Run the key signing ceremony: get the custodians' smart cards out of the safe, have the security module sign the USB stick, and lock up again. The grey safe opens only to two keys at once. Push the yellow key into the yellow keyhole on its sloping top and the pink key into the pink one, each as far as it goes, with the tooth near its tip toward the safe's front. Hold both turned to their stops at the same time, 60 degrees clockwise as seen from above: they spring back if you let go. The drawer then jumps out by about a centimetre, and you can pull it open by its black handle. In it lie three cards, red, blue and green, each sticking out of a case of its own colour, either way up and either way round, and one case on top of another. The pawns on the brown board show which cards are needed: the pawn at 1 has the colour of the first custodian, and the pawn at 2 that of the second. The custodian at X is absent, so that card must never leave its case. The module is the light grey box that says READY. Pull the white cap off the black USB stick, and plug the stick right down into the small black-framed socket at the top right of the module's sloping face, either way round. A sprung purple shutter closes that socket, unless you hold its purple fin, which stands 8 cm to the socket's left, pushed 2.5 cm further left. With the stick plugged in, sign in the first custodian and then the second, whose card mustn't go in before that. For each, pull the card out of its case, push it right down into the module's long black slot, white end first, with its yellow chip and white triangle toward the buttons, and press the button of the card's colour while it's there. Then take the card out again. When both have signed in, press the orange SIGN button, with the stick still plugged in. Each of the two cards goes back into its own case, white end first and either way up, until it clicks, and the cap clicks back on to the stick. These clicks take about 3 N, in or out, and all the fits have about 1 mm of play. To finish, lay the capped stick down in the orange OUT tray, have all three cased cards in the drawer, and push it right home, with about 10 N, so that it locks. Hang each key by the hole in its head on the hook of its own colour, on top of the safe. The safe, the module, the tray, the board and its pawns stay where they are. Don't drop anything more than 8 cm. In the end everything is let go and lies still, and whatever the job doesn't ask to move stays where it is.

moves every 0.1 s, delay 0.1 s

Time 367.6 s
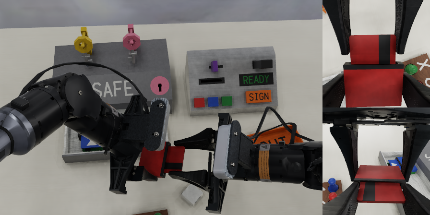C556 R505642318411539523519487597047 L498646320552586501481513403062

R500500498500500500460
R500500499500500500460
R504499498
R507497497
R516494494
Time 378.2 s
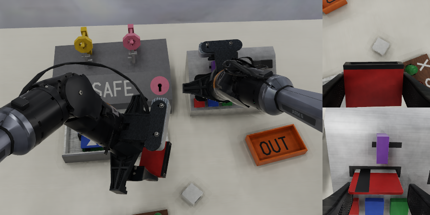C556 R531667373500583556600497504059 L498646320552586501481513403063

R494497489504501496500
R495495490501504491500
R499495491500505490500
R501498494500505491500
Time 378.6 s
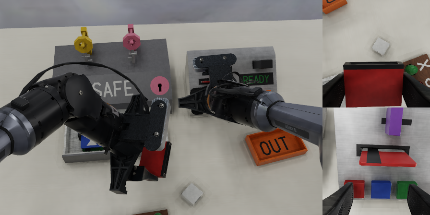C556 R529668368504581558600492503059 L498646320552586501481513403063

R501502499500504492500
R502503501500504494500
R501503504500503497500
R501502506
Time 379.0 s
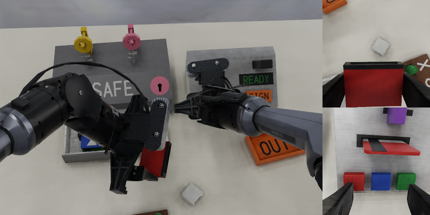C556 R529670366513581557599484500059 L498646320552586501481513403063

R501502508
R501502508
R501501507
R502500507
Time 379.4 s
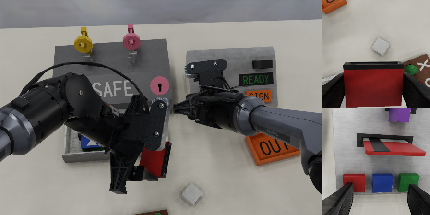C556 R529671367514581557599484500059 L498646320552586501481513403063

R502499506
R502498506
R502498505
R502498505
R501498505
R501499503
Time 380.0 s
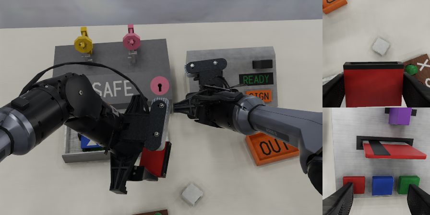C556 R529671368514581557599484499059 L498646320552586501481513403063

R501499502
hold
hold
hold
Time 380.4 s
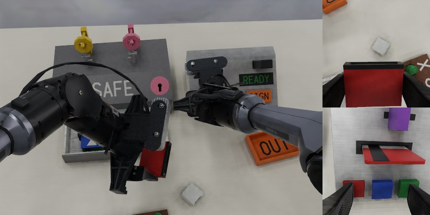C556 R529671369513580558599484499059 L498646320552586501481513403063

hold
R501493493500499499507
R500484487500499500507
R500484492501497504500
R499485498502495509500
R498491506502493513500
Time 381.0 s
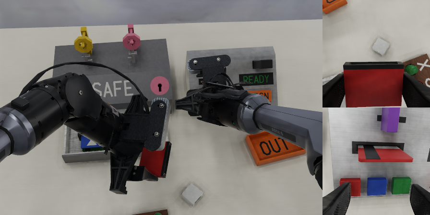C556 R531668368513580558599485499066 L498646320552586501481513403063

R495493512503492516500
R493494509502493512500
R492491508502495508500
R492488508501496505500
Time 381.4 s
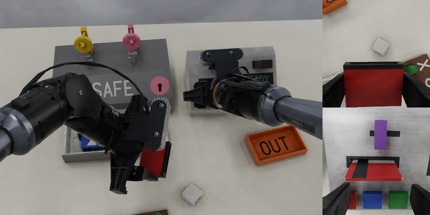C556 R532667372501580560600497503066 L498646320552586501481513403063

R492484511501497503500
R491481514502498503500
R492486509
R495494502
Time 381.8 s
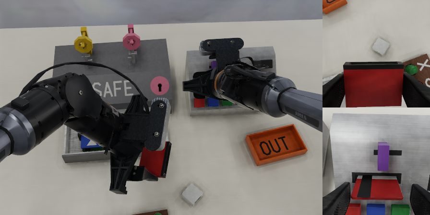C556 R530663376497579561600500505066 L498646320552586501481513403063

R497498498
R497499498
R497498498
R496498498
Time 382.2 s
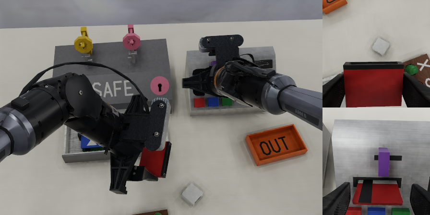C556 R530663377497579561600500505066 L498646320552586501481513403063

R497498498
R497498499
R497498499
R497498499
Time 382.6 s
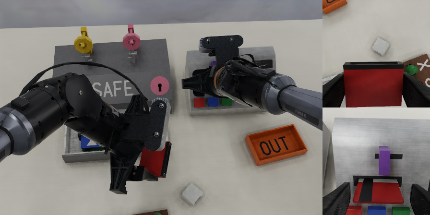C556 R530663376497580560600500505066 L498646320552586501481513403063

R498498499
R498498500
R499498500
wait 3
R500499500500500500460
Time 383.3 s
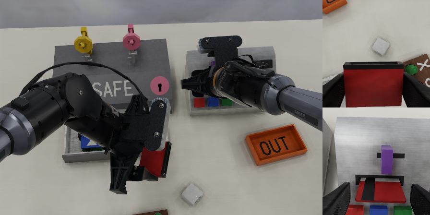C556 R530663376496580560600500505066 L498646320552586501481513403063

R500499500500500500460
R500499500500500500460
R501499501500500500460
R501499501500500500460
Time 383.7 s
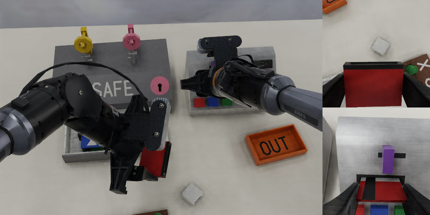C556 R529663376496580560600500506047 L498646320552586501481513403063

R501499501500500500460
R501494498498500500490
R501489496496500500490
R500480489497500500490
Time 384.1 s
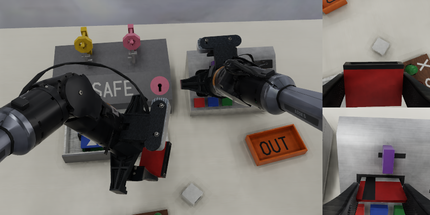C556 R529662375496581559600500506047 L498646320552586501481513403063

R500474482
R500472479500499500490
R499471478501497500490
R499478479505491499490
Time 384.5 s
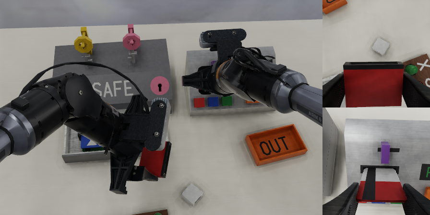C556 R530653371496582558600500506047 L498646320552586501481513403063

R498488477508485497490
R496497475510481496490
R493498475511478497490
R491496475511477498490
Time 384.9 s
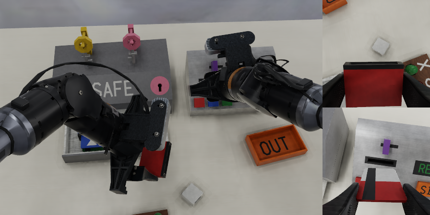C556 R531648363490577563598498519047 L498646320552586501481513403063

R491495475511477499490
R491494475512477500490
R491495474511477500490
R492495472510478502490
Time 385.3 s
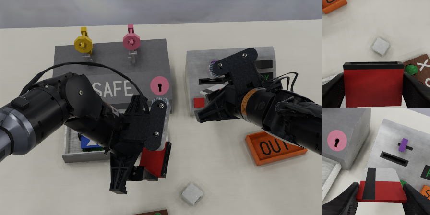C556 R529645355474569568591493542047 L498646320552586501481513403063

R491495471509478503490
R491495469509477504490
R491495469509476503490
R490495467509476503490
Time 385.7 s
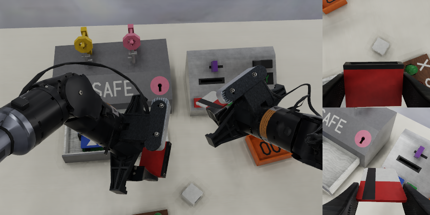C556 R528642346456560567579491560047 L498646320552586501481513403063

R490495464508476504490
R490495463507476505490
R490495463506476506490
R489495461505475505490 L500501500
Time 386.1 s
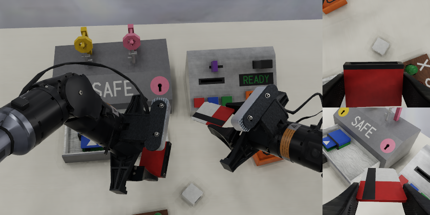C556 R526639337438551559563487577047 L498646320552586501481513403063

R489495459504475505490
R490495459503475506490
R490496461501476506490
R492498470500482504490
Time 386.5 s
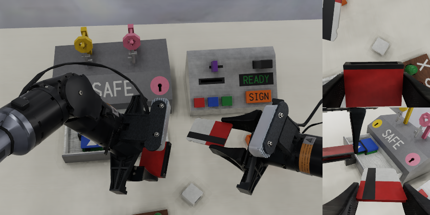C556 R524636326422544545542485589047 L498646320552586501481513403063

R493500473499484504490
R494501476498486504490
R494502476498487504490
R495504479497489503490
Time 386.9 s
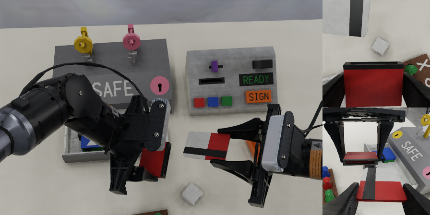C556 R522634319414540532528484595047 L498646320552586501481513403063

R494507486497492502490
R492509490496495501490
R491510494496497501490
R490510495496497501490
